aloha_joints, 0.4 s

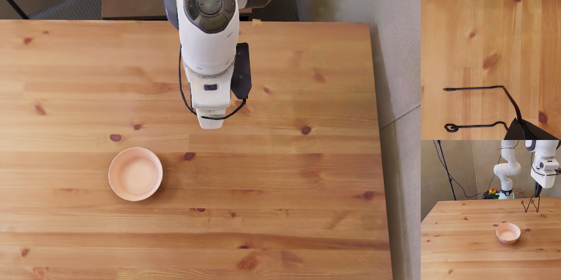R joints -7 -5 17 -116 -1 113 -36, 529 90 176, 0 0 -100, 100 1 0, 5. Camera 815 85 954, -23 0 -97, 4 100 -1
[-0.127, -0.084, 0.294, -2.030, -0.012, 1.965, -0.632, 0.05]

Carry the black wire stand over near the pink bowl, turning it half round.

[-0.198, -0.122, 0.233, -2.072, -0.002, 1.964, -0.395, 0.00]
